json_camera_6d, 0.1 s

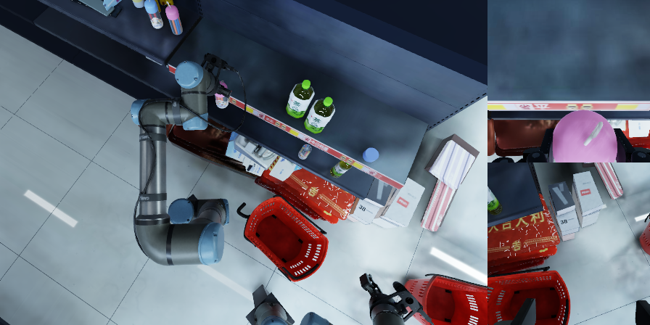R 448 415 893, 36 -2 93, 65 73 -23, 88. L -92 -288 1055, 23 -14 96, 87 47 -14, 55. Camera 1993, 0 -28 -96
{"right": {"position": [0.448, 0.415, 0.893], "rotation": [0.672, -0.686, -0.278, 0.646, 0.727, -0.232], "gripper": 0.088}, "left": {"position": [-0.092, -0.288, 1.055], "rotation": [0.431, -0.873, -0.227, 0.873, 0.467, -0.141], "gripper": 0.055}}

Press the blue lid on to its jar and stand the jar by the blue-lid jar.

{"right": {"position": [0.449, 0.406, 0.896], "rotation": [0.666, -0.690, -0.284, 0.652, 0.723, -0.228], "gripper": 0.088}, "left": {"position": [-0.100, -0.293, 1.056], "rotation": [0.425, -0.876, -0.227, 0.876, 0.461, -0.139], "gripper": 0.014}}
